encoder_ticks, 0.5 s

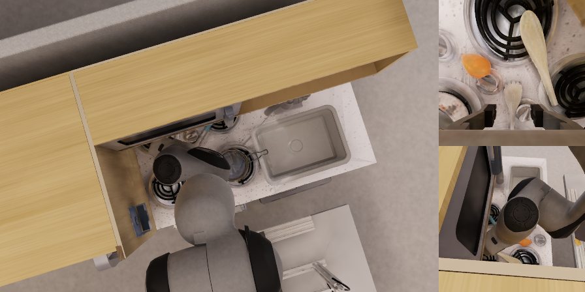R joints 2 23 -8 -144 -62 173 -29, 444 1 54, 15 -17 -97, 75 66 0, 45. Camera 348 -59 1348, 7 -2 -100, -29 -96 0
2075,2312,1958,408,1342,4015,1713,45

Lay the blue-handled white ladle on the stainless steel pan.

2061,2361,1973,437,1361,4010,1685,44
